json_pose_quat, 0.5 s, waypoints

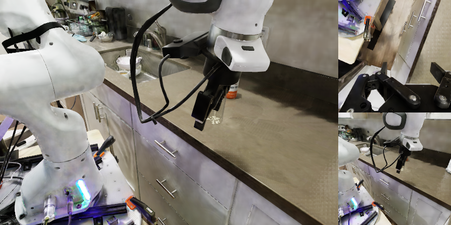R 304 -174 162, -4 20 -98, 89 45 6, 86. Camera 7 -505 438, 43 74 -51, 86 -51 0
{"arm": {"position": [0.304, -0.174, 0.162], "rotation": [0.069, -0.518, -0.849, -0.076], "gripper": 0.086}}

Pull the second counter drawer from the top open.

{"arm": {"position": [0.301, -0.158, 0.023], "rotation": [0.086, -0.592, -0.789, -0.139], "gripper": 0.063}}
